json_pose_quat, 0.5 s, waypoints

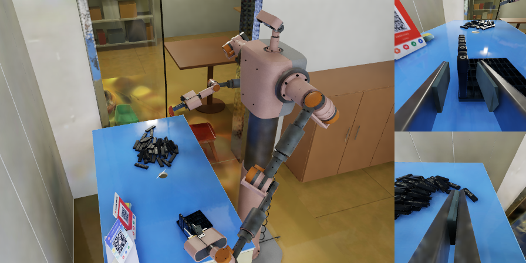R 376 -415 139, 94 1 -34, 1 -100 2, 0. L 562 424 63, 22 -93 -30, -97 -23 0, 31. Camera 825 1243 1141, -28 -78 -56, -94 34 0
{"right": {"position": [0.376, -0.415, 0.139], "rotation": [0.003, 0.818, 0.010, 0.575], "gripper": 0.000}, "left": {"position": [0.562, 0.424, 0.063], "rotation": [0.367, 0.631, -0.501, 0.465], "gripper": 0.031}}

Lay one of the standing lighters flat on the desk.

{"right": {"rotation": [0.003, 0.818, 0.008, 0.575]}, "left": {"position": [0.562, 0.424, 0.058], "rotation": [0.368, 0.631, -0.501, 0.463]}}
